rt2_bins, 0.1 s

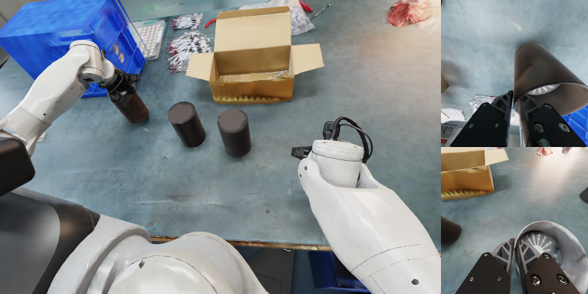R 369 -375 150, 63 -5 -78, -9 -100 0, 5. L 577 305 149, 44 13 -89, -30 96 -1, 6. Camera 26 -281 730, 48 26 -84, 22 -96 -18

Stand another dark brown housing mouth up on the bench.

0 128 128 128 128 128 128 255 128 128 129 128 128 128 255
